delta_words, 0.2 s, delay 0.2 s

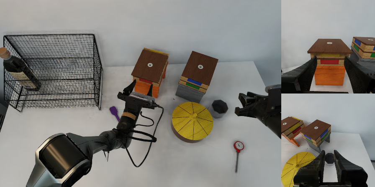R 337 545 305, -13 53 84, 99 -1 16, 21. L 8 635 404, 33 2 94, 94 0 -33, 60. Camera 792, 0 87 50, 100 0 0

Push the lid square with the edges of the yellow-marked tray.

R right 0 tipaway 0 open 1 L right 3 up 7 away 8 tipaway 2 ccw 1 open 1
